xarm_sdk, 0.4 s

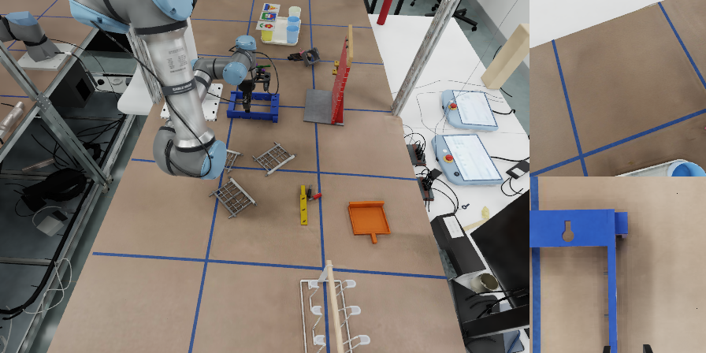R 280 -119 78, 0 0 -100, -2 -100 0, 31. L 553 665 330, 33 -2 -95, -33 -94 -9, 88. Camera 403 -1124 972, -2 58 -82, 100 6 1
right.set_servo_cartesian([279.8, -119.0, 78.5, -180.0, 0.1, -1.3])
right.set_gripper_position(301)
left.set_servo_cartesian([553.3, 665.1, 330.1, -174.6, -18.3, -21.1])
left.set_gripper_position(850)

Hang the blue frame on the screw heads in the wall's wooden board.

right.set_servo_cartesian([285.4, -109.5, 63.8, -180.0, 0.1, -1.3])
right.set_gripper_position(309)
